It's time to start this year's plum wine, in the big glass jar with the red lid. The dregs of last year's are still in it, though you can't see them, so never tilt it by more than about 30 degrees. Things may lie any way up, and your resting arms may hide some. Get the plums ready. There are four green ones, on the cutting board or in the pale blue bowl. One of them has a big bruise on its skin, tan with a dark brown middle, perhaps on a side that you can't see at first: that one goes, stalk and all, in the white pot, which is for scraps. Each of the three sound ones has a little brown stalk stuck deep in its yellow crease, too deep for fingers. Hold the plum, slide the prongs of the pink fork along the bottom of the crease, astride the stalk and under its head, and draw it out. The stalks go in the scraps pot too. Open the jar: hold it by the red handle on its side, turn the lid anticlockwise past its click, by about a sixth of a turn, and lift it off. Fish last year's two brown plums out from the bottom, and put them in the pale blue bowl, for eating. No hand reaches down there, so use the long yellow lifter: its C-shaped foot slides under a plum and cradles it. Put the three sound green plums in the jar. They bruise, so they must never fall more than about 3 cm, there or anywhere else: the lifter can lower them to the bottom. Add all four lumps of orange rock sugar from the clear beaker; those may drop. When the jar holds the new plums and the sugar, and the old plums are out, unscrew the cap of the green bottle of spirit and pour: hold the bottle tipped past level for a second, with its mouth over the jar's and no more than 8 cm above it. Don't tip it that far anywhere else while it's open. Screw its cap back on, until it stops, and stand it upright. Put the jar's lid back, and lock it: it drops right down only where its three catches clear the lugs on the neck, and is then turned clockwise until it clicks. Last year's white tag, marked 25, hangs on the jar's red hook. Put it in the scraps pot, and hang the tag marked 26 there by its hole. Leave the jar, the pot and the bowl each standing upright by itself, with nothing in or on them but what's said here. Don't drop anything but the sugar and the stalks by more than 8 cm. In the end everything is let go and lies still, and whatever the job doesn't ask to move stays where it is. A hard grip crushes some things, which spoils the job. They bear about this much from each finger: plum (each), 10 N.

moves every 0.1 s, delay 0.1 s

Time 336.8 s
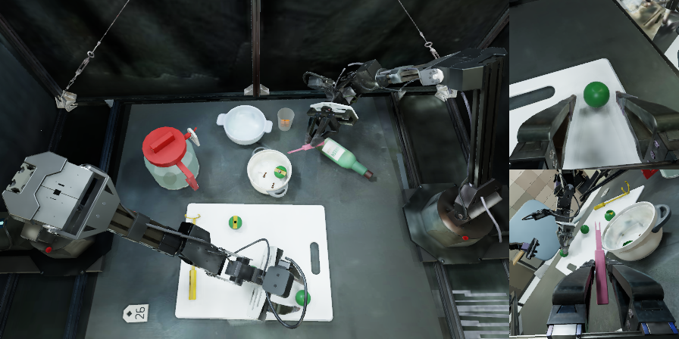C563 R535680356438512423448567553013 L531695267581554475471500404047

R497495498 L504504497
R498496499 L501501498
R498497500 L500502500
L500501500500501500495
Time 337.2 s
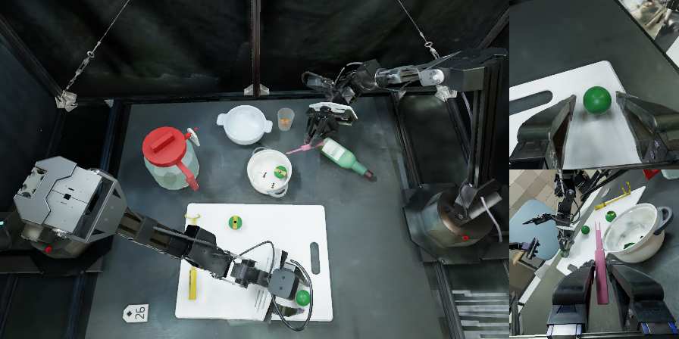C563 R534679355438512422447567553013 L533697266581554475471500404047

L500501500500501500495
L500501501500500500494
L501500501500500500494
L501500500500500500494
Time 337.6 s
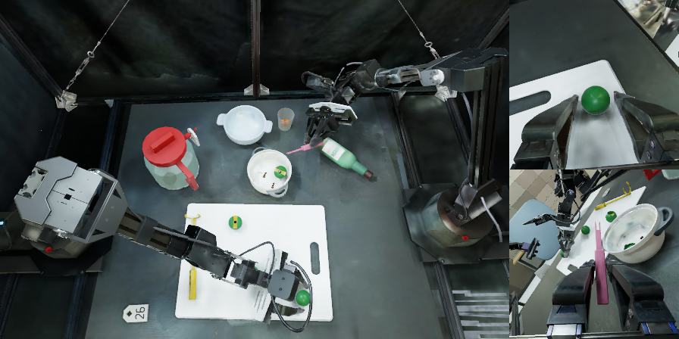C563 R534679355438512422447567553013 L533697266580554475470501405041

L500500500500500500494
L500501501500500500494
hold
hold
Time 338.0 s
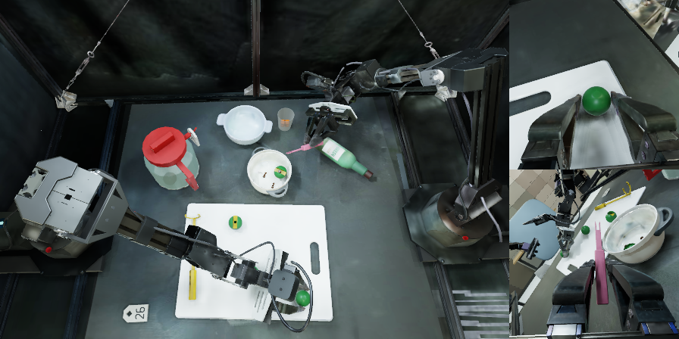C563 R534679355438512422447567553013 L533697266580554475469501405034

hold
hold
L500500500500499500495
L500500500500499500507
hold
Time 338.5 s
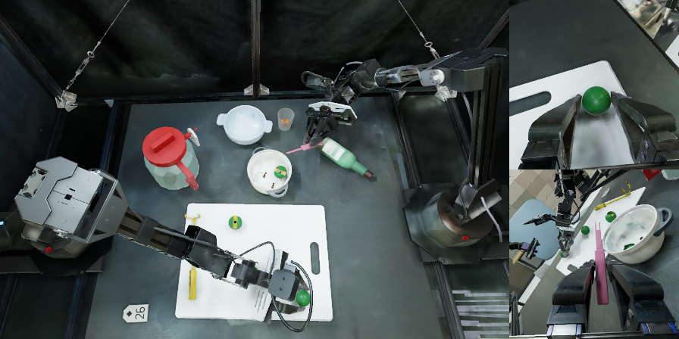C563 R534679355438512422447567553013 L533697266580554475470501405034

hold
hold
L499486501502502499500
L499472504503502497500
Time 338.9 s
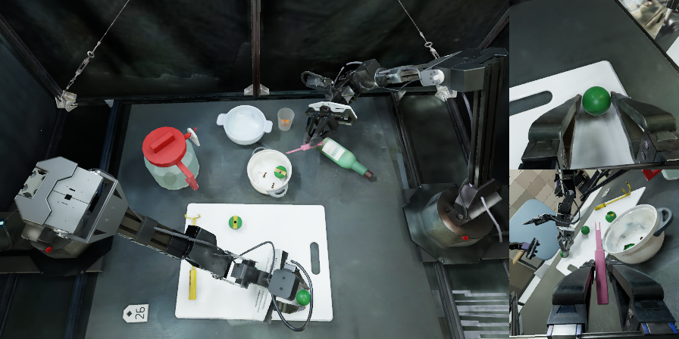C563 R534679355438512422447567553013 L533697266580554475470501405034

L498466510509504492500
L497467517513505488500
L496475525515504487500
L496478528516502486500
